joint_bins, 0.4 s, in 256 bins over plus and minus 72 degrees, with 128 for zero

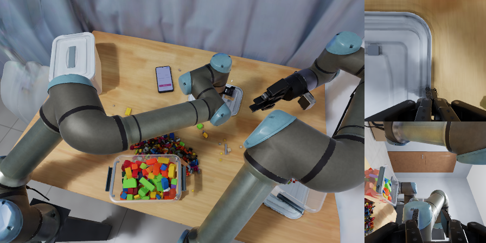R joints 68 -41 45 -5 -65 -89, 527 -303 313, -68 73 0, 0 0 100, 36. L joints 43 -34 51 -108 -90 -132, 661 -163 18, 0 0 -100, -100 8 0, 2. Camera 100 -175 897, 46 13 -88, 27 -96 0

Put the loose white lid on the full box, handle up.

128 128 128 128 128 128 106 128 121 129 135 128 130 0
